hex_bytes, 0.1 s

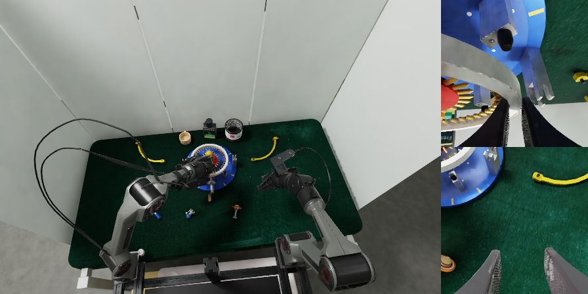R 176 867 405, -26 83 50, 89 0 46, 37. L -141 957 516, -30 82 49, -93 -13 -34, 10. Camera 1051, -1 85 53, 100 1 0

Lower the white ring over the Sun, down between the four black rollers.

800800800800800800A058047FA80C80780280DFFF
